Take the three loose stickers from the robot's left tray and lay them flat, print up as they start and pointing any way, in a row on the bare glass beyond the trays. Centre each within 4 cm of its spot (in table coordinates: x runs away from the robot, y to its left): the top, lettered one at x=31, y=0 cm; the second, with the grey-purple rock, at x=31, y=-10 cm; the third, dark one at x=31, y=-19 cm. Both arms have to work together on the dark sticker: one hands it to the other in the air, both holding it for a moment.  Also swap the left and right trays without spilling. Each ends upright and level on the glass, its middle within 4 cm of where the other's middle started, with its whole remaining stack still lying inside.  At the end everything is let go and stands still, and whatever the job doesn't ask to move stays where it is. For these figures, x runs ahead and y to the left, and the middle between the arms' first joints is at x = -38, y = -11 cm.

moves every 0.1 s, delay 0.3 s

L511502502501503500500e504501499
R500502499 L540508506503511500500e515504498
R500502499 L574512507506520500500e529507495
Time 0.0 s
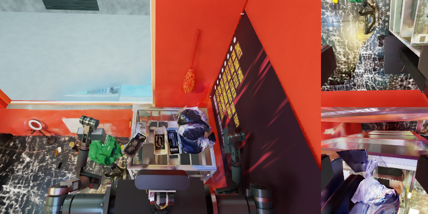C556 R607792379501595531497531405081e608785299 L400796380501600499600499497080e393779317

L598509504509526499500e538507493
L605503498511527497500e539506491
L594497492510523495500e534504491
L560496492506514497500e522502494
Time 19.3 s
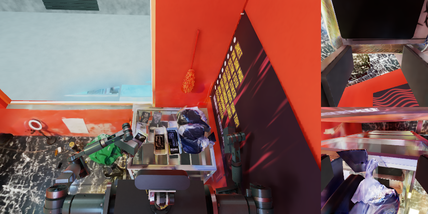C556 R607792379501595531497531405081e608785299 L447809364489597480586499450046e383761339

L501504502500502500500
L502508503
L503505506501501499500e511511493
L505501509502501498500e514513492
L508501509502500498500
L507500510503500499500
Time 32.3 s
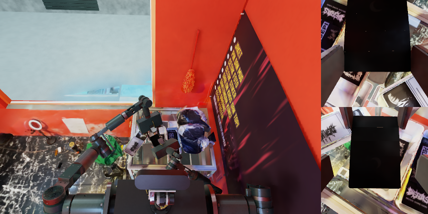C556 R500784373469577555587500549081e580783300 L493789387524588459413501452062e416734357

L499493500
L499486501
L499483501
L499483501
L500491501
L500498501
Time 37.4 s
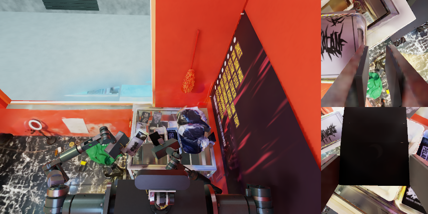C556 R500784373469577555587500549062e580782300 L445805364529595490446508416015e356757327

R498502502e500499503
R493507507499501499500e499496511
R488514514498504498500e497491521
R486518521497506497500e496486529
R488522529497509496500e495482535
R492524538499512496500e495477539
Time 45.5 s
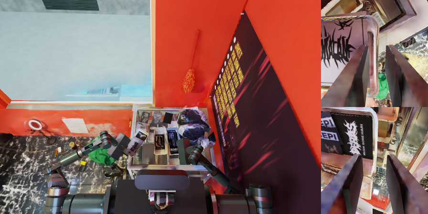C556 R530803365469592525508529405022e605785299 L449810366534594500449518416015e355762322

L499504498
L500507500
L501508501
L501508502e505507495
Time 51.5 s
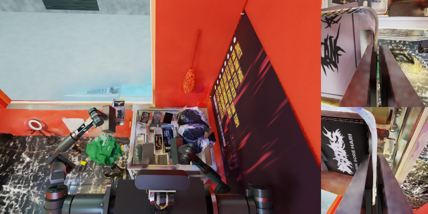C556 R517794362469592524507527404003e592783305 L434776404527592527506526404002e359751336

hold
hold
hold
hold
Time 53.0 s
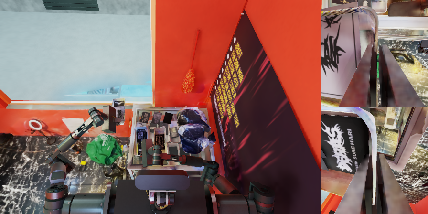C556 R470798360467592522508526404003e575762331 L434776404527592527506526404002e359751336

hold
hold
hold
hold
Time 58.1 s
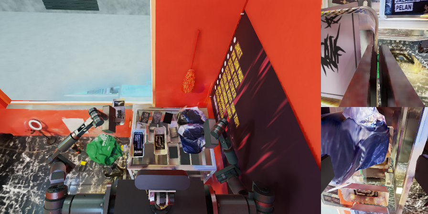C556 R570772375490598514499514401079e608770326 L434776404527592527506526404002e360751336

L506504499e505503501
L523515496498499500499e517510504
L546528491495499499499e534518507
L568535485494500499499e550524508
L586536477495500499499e564526506
L599532467496501499499e574525502
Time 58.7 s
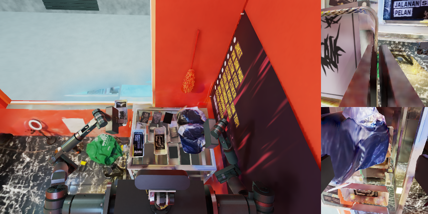C556 R570772375490598514499514401079e608770326 L441781403527593526508524403002e366754337

L606523460498502499499e579520498
L607510455501502498499e581513493
L603496454503502497499e578507488
L593486456504502496498e571500487
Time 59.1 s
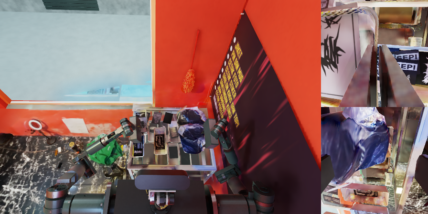C556 R570772375490598514499514401079e608770326 L478795392527594520509518402002e393764338

L577480461505501496498e559495487
L558479469504501496498e545494488
L533486481502501497498e526496492
L512494492e510498497
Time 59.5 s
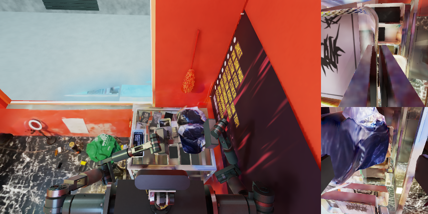C556 R570772375490598514499514401079e608770326 L520793373532592524508523403002e423766333

L502499499
hold
hold
hold
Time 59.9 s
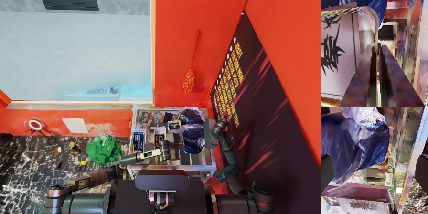C556 R570772375490598514499514401079e608770326 L532788366535590527508525404002e434766329

L501526503500499502499e502509488
L501577503500499507499e504526465
L498588495499500508499e505528460
L497546491499500504499e502514478
L500509496
hold
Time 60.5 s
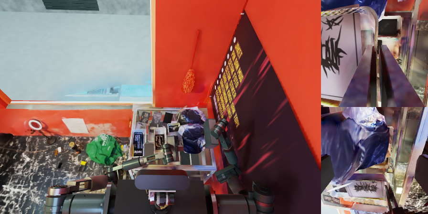C556 R570772375490598514499514401079e608770326 L532807368529591528507527404002e435770323

hold
hold
L500500499499500500514
L500500500499500500509
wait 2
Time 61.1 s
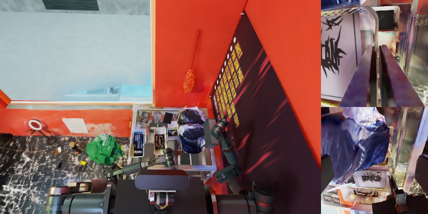C556 R570772375490598514499514401079e608770326 L531814367527592528506527404007e435774318

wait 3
L500491497
L500482495
L488473499501500500540
L475467503501500500540
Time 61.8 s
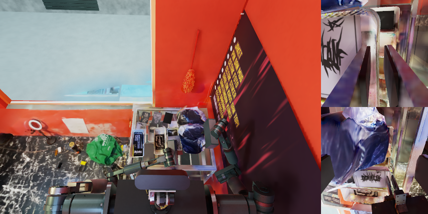C556 R570772375490598514499514401079e608770326 L531814367527592527506527404012e435773319

L468466505500500500540
L464467507500500500529
L469472507500500499512
L475477506
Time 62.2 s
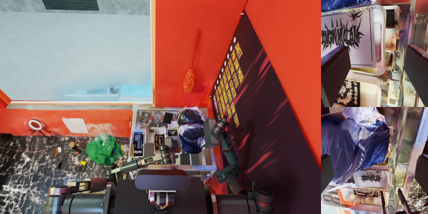C556 R570772375490598514499514401079e608770326 L524801366527592528506527404060e433773321

L487488504
L497498502
hold
hold
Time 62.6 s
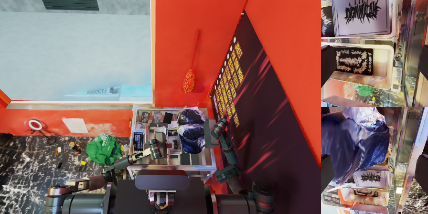C556 R570772375490598514499514401079e608770326 L512790369528592528507527404080e427773324

hold
hold
hold
hold
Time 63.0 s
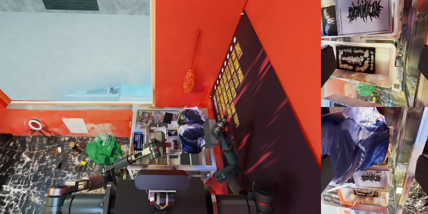C556 R570772375490598514499514401079e608770326 L512790369528592528507527404080e427773325

hold
hold
hold
hold
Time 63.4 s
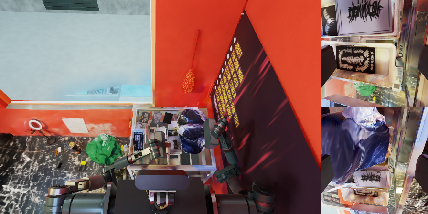C556 R570772375490598514499514401079e608770326 L512790369528592528507527404080e427773325

hold
hold
hold
hold
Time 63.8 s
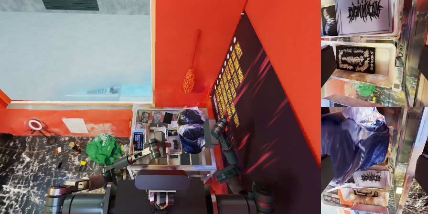C556 R570772375490598514499514401079e608770326 L512790369528592528507527404080e427773325

done
